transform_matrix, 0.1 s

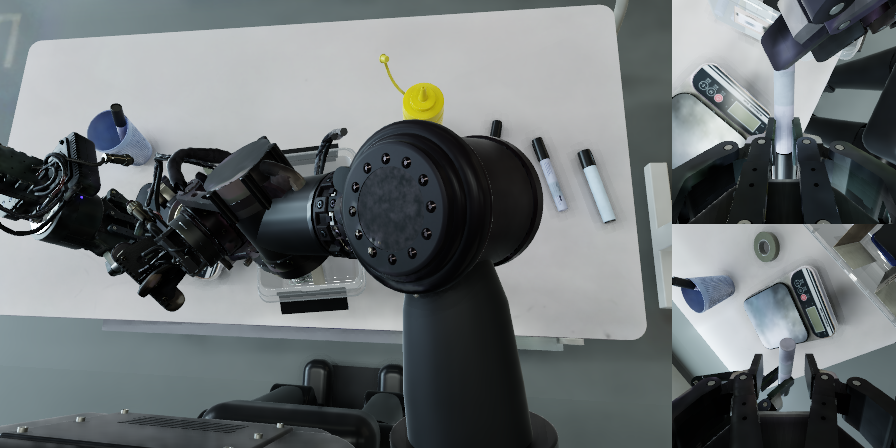R 312 121 227, 19 51 -84, -60 -62 -51, 41. L 288 178 196, -6 -42 -91, -85 -46 27, 15. Camera 161 -193 851, 24 17 -95, 7 -98 -16
right matrix: 0.781 -0.595 0.187 0.312 -0.595 -0.620 0.512 0.121 -0.189 -0.511 -0.838 0.227; gripper: 0.041
left matrix: 0.524 -0.850 -0.058 0.288 -0.786 -0.456 -0.418 0.178 0.329 0.265 -0.906 0.196; gripper: 0.015

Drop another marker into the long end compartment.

right matrix: 0.783 -0.591 0.193 0.313 -0.593 -0.615 0.519 0.126 -0.188 -0.521 -0.832 0.220; gripper: 0.042
left matrix: 0.525 -0.849 -0.058 0.288 -0.785 -0.457 -0.419 0.178 0.329 0.265 -0.906 0.196; gripper: 0.000
